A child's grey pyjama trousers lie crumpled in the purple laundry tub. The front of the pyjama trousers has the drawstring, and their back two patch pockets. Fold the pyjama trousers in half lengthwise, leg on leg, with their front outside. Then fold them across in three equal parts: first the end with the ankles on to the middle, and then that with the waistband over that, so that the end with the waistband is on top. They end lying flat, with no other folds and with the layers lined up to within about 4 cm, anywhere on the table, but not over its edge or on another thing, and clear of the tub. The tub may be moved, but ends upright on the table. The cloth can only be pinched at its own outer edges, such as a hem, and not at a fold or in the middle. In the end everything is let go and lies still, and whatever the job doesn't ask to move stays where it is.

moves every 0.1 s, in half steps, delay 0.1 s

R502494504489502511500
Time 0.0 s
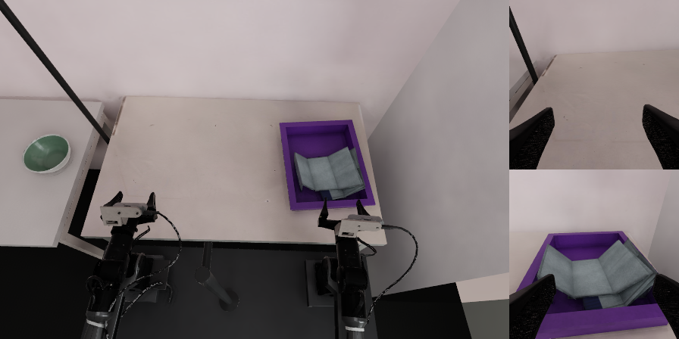C562 R568700332509518598600496492094 L416701335501529596600499499094

R501490506480504524500
R503480512473508531493
R504462517474510536493
R504458522474512536493
R502462524472512535500
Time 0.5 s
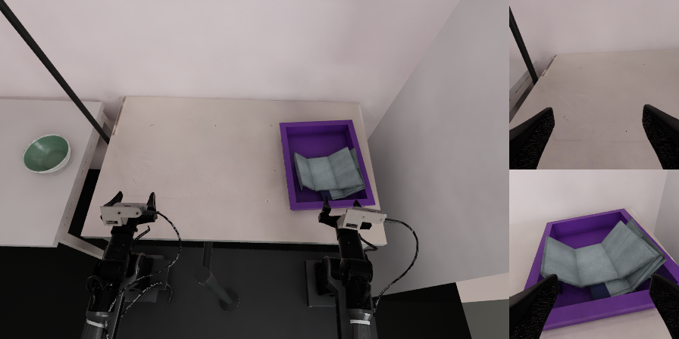C562 R567700334507539592598512487086 L416701335501529596600499499094

R501466528472514535495
R501468530472514535500
R499470532474516536494
R497474532476518538495
R495476534478518538494
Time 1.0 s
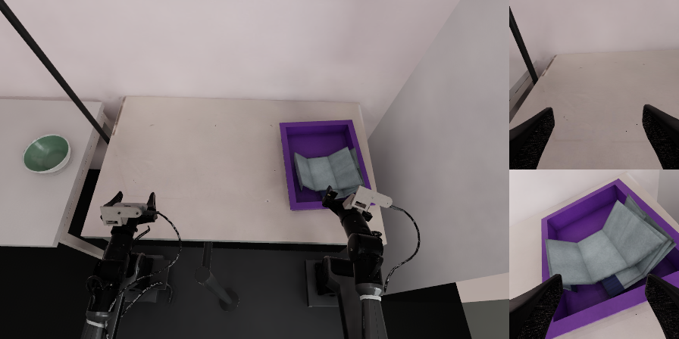C562 R567698338504558582592531474079 L416701335501529596600499499094

R495478534478518536500
R492478535478518536495
R490480535478520538500
R490482537478520538494
R490482537478520538500
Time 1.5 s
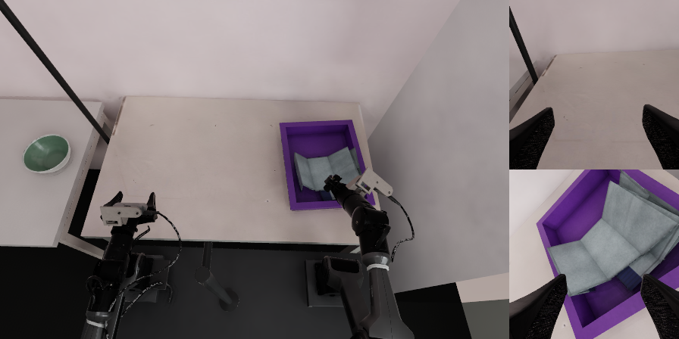C562 R565698344497572570577546456071 L416701335501529596600499499094

R488484537478520538494
R488486537476520538500
R486488539476520538495
R484488539476520538500
R482488538476520538494
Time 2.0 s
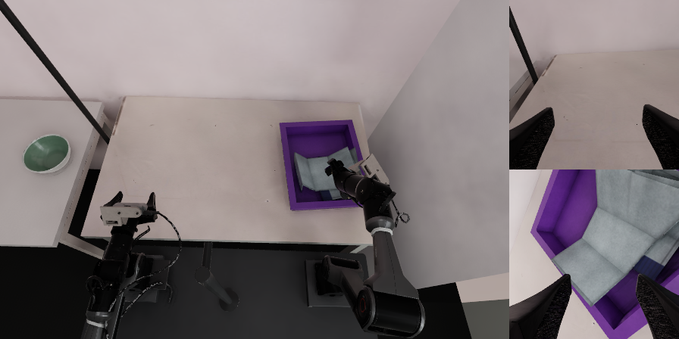C562 R563699352487582556557553436063 L416701335501529596600499499094

R482488536474520538500
R480492536474520538494
R478492536474520538500
R476492536472520537495
R476490536472518537500
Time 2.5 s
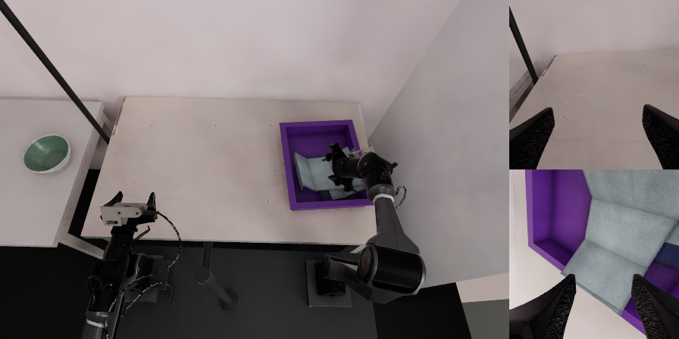C562 R561702362476587543533549419054 L416701335501529596600499499094

R477492534472518537494
R475492532472518539500
R473490529472518539494
R471488529472516539500
R471486525472514537495
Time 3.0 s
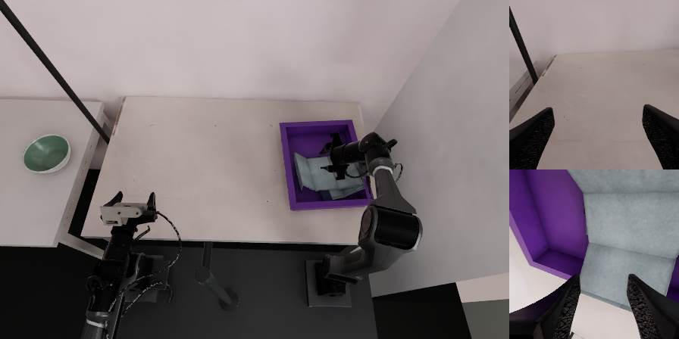C562 R558709372462588529507534406045 L416701335501529596600499499094

R474482520476512536500
R475476512479508532500
R476466500488504523500
R476462496490502521500
R477460494492500521500
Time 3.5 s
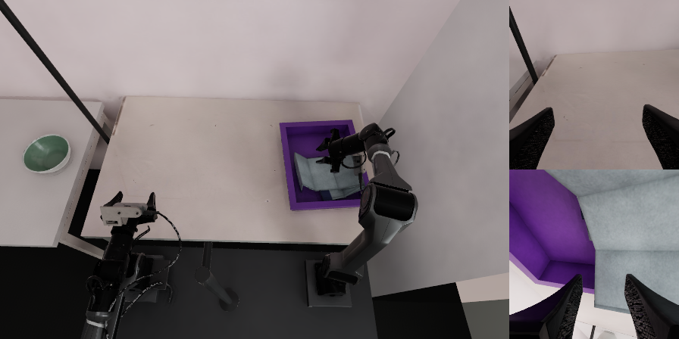C562 R558713378454586522493522403042 L416701335501529596600499499094

R476460496492500521500
R476460496492500521500
R476458498490500523500
R476456496492500523500
R477452490494498520500
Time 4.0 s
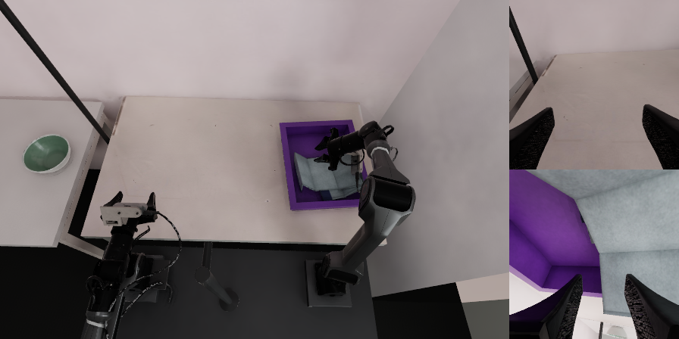C562 R557716381449584519486513402042 L416701335501529596600499499094

R477448486498494516500
R479444484501492514500
R480444482501492512500
R480444482501492512500
R478444482501492512500
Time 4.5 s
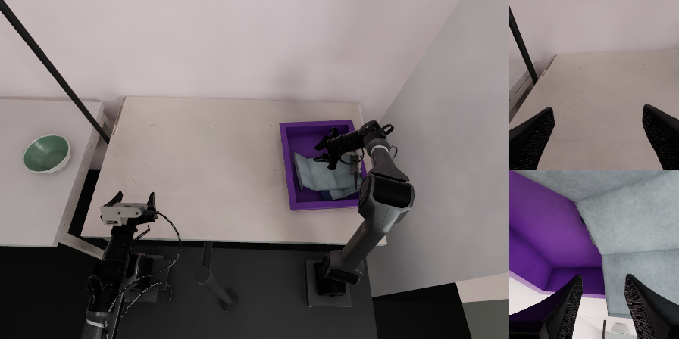C562 R557717382448583518485512402042 L416701335501529596600499499094

R480450480501494512500
R486462482499494508500
R489478485499496506500
R493492489
R497498494
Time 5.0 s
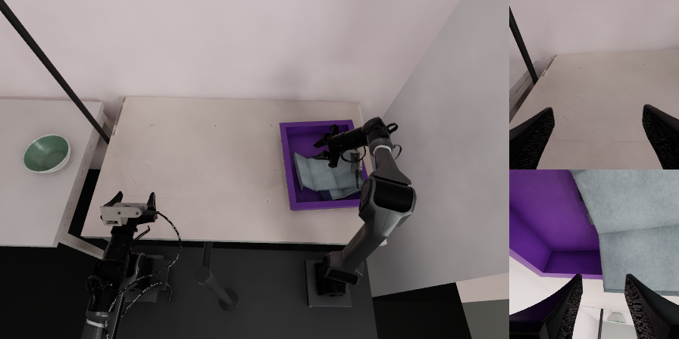C562 R554710380444581518487513402042 L416701335501529596600499499094

R498502496
R498504496
R498504496
R498504496
hold
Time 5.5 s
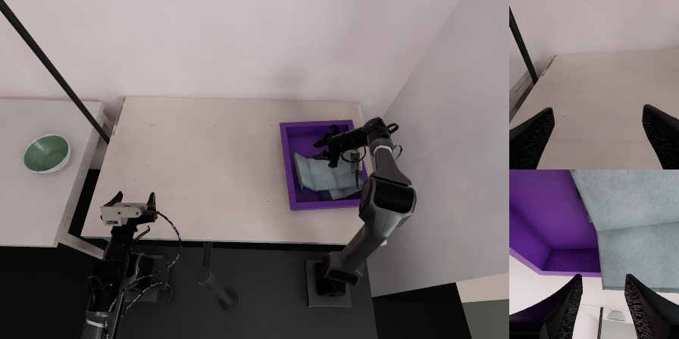C562 R554710379443580517487512402042 L416701335501529596600499499094

hold
hold
hold
R485522507502496498500
R475538512502494496500
R470548515504492496500
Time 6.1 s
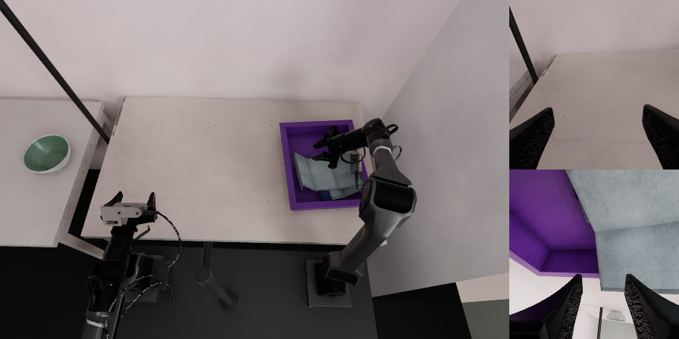C562 R554711379443580517487512402042 L416701335501529596600499499094

R473542513502494498500
R477540512504494496500
R479536512504496496500
R481534510506496497500
R483532510504498496494
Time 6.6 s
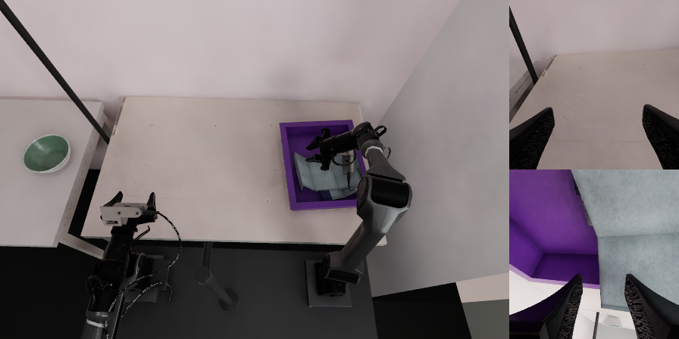C562 R549717381444581518491516402042 L416701335501529596600499499094

R485528509504498496494
R487524507
R489522505504500498487
R489522505504500498487
R491520505502500498481
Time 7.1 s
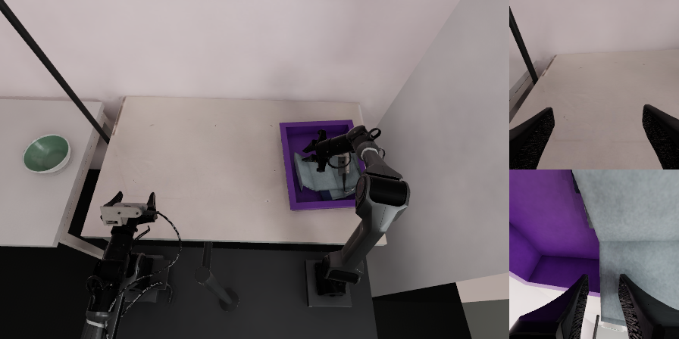C562 R547720382444580521491519402028 L416701335501529596600499499094

R491516505502498498487
R491516505500498498482
R491518505500498498487
R494516503500498498489
R496514502500498498489
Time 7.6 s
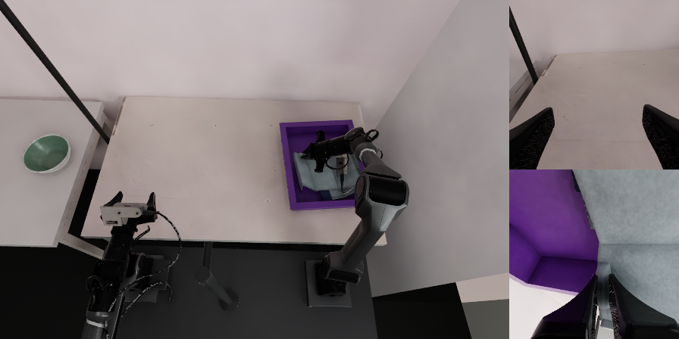C562 R546722383444580523490521403012 L416701335501529596600499499094

R496512502498498498489
R496512502
R496512502
R498508502
R500504502
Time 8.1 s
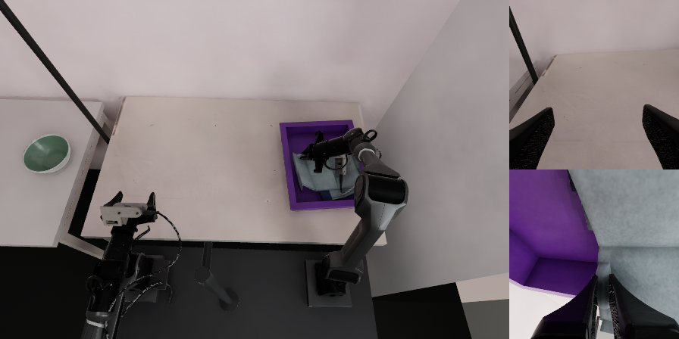C562 R545723383444580522491520402012 L416701335501529596600499499094

hold
hold
hold
hold
hold
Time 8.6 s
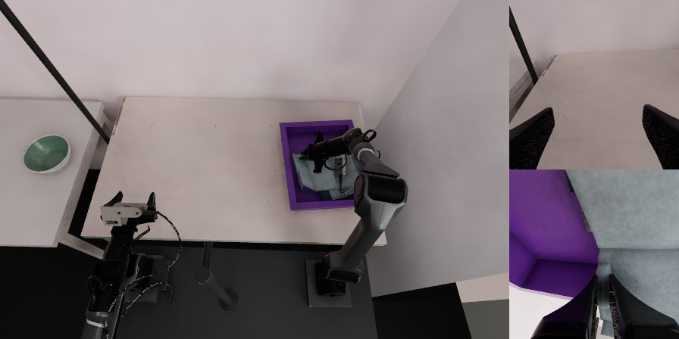C562 R545723383445581521491520402012 L416701335501529596600499499094

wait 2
R502452500507502509490
R504402498515504516490
R504362496522506522490
R506340497528508525490
R503338494530508525490
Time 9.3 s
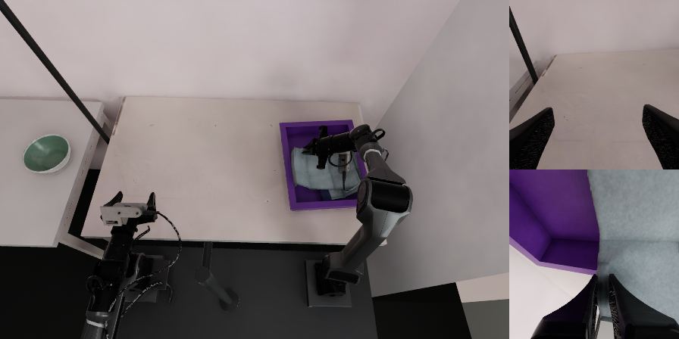C562 R546707383440574530487528405012 L416701335501529596600500499094

R501340494530508525490
R495338493529510527490
R490338495529510527490
R486338495529510529490
R484336496529510529490
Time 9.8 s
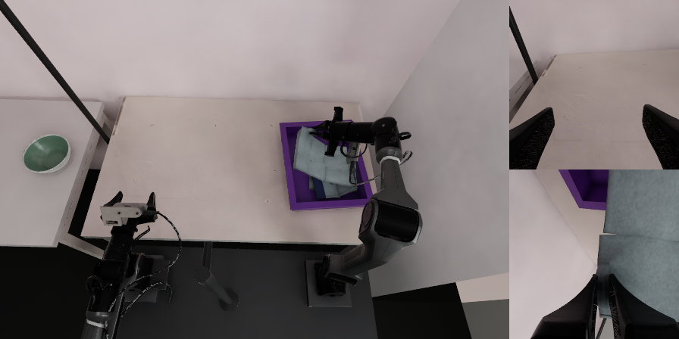C562 R546680382434560545479542412012 L416701335501529596600500499094

R482336496531510529490
R482334496531510529490
R480334496531510529490
R480332496531510531490
R472334495529508531490
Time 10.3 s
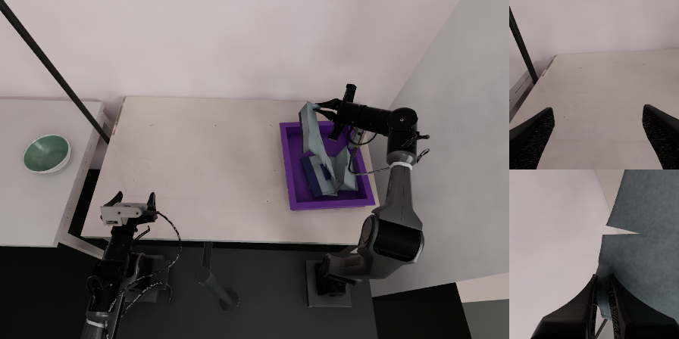C562 R543648381429539559466555423012 L416701335501529596600500499094

R466334495529506531490
R456334494529504531490
R452332495531504531490
R450334497533504533490
R452334497533506533490
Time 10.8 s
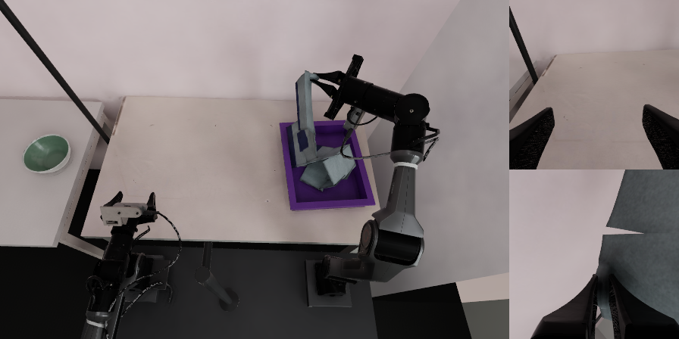C562 R533619379425519564459562433012 L416701335501529596600500499094

R450348501529506535490
R447360507525504535490
R439382512521502532490
R434396516519502530490
R446418517516504526490
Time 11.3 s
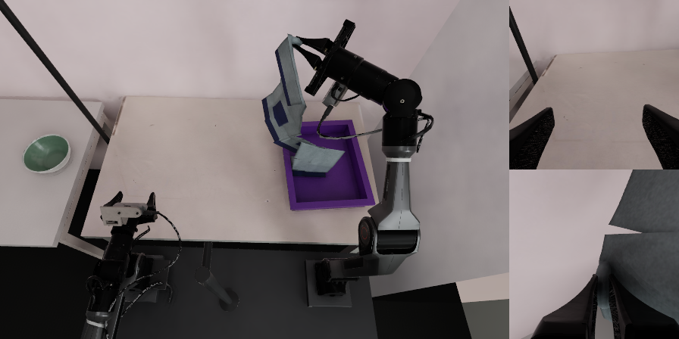C562 R519597377421500562453565440012 L416701335501529596600500499094

R466436519512506521490
R482450518510508519490
R490454517510508517490
R497456514510508517490
R499456514510510517490
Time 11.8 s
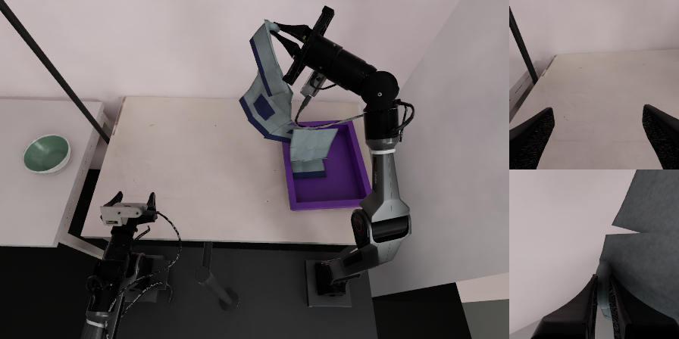C562 R508591377419493559451564440012 L416701335501529596600500499094

R501456512511510515490
R503456512511510515490
R503456512511510515490
R507458513511510515490
R513462513511510515490
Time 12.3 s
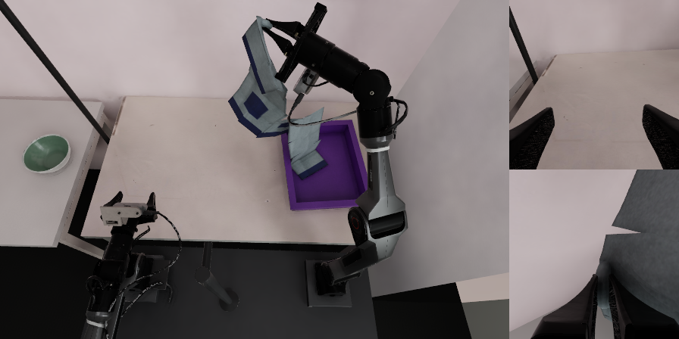C562 R505589377419492558451564441012 L416701335501529596600500499094

R517464514511510515490
R517464512511510515490
R517464512509510515490
R517466512509510513490
R515472512507510511490
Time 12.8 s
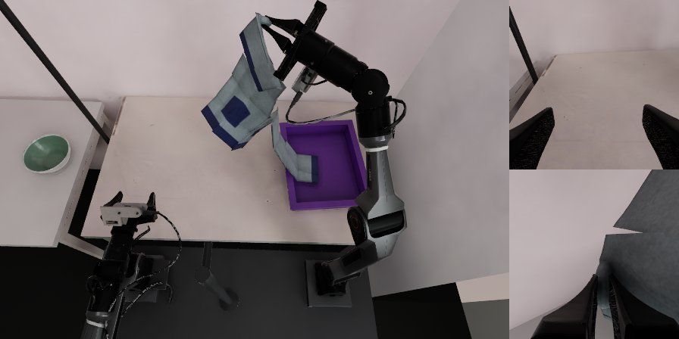C562 R506588378420489559448564443012 L416701335501529596600500499094

R511476507507508509490
R508482503505504507490
R506490501
R502496500
hold
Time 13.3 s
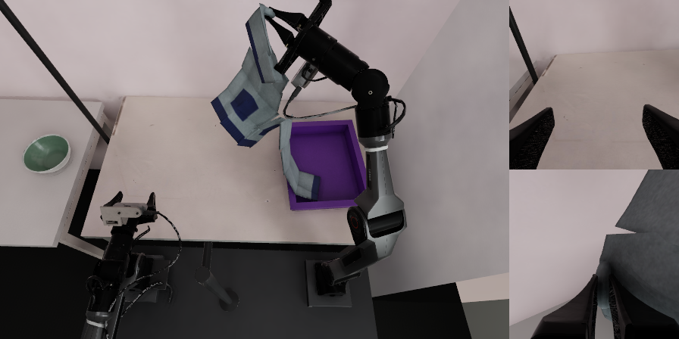C562 R507585379422484561444563446012 L416701335501529596600500499094

hold
hold
hold
hold
hold
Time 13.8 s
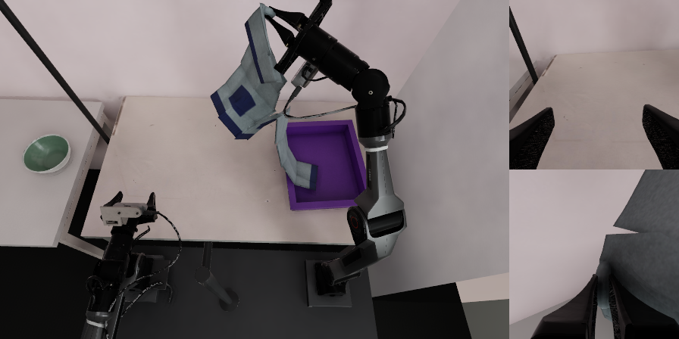C562 R507584379422484561444563446012 L416701335501529596600500499094

hold
hold
hold
hold
hold
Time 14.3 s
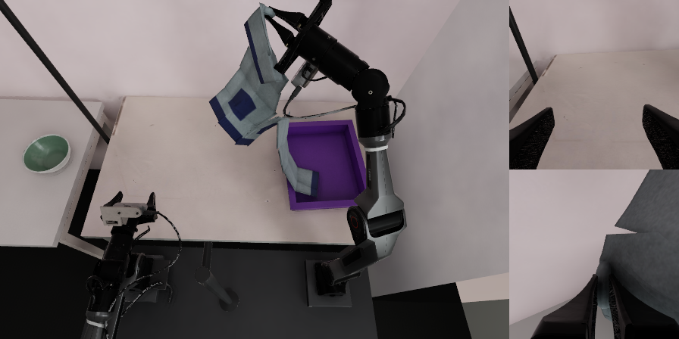C562 R507584379422484561444563446012 L416701335501529596600500499094

hold
hold
hold
hold
hold
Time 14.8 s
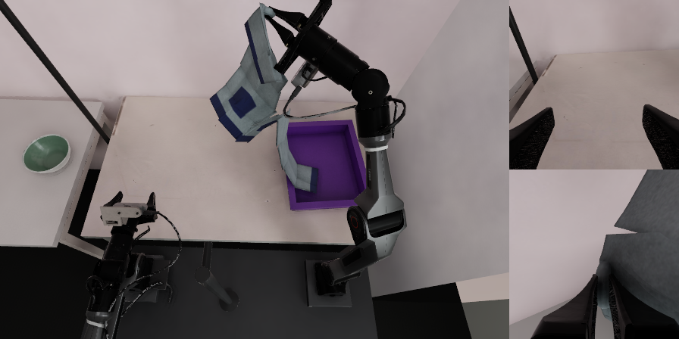C562 R507584379422484561444563446012 L416701335501529596600500499094

hold
hold
hold
hold
hold
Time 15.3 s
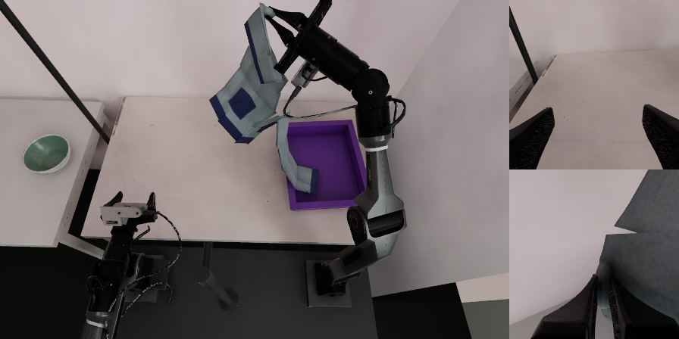C562 R507584379422484561444563446012 L416701335501529596600500499094

hold
hold
hold
hold
hold
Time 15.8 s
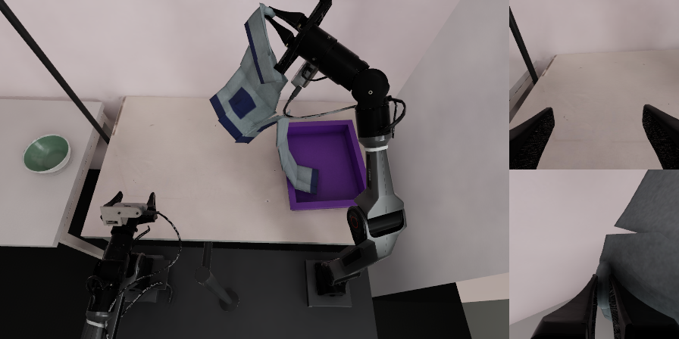C562 R507584379422484561444563446012 L416701335501529596600500499094

hold
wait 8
L507454507491500489493
L515408514482498480493
L523364528479498472490
L530336543481496468493
